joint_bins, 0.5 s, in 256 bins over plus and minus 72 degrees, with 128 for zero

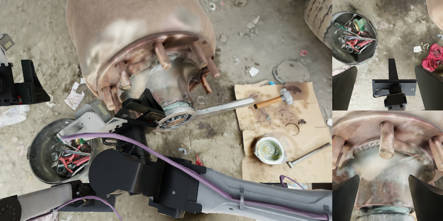R joints 78 91 81 -2 62 -21, 234 61 678, 96 28 -10, 29 -80 53, 74. L joints 12 84 109 -87 6 10, 267 355 651, 47 0 -88, 2 -100 1, 87. Camera 68 -42 1060, 34 7 -94, 0 -100 -7

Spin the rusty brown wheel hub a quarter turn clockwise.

117 140 141 130 117 125 217 128 128 128 128 128 128 255
